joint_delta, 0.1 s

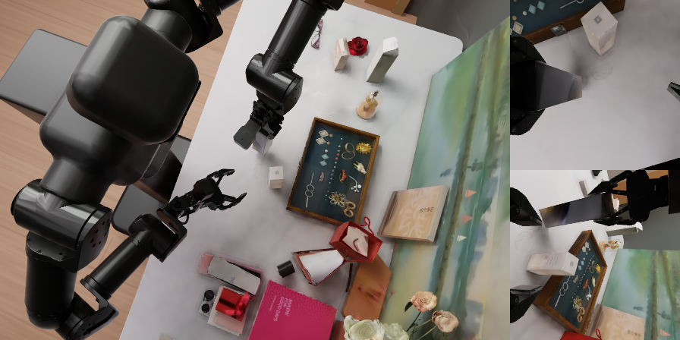R joints 6 -48 71 -121 -20 2 -22, 202 30 171, 57 72 -38, 77 -64 -5, 75. L joints 73 132 34 -146 53 57 -6, 213 218 189, -2 -1 -100, -97 25 2, 47. Camera 341 -170 1198, -10 24 -96, 92 39 0

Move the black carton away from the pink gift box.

R495545503533522505524500 L450495423494420462453455
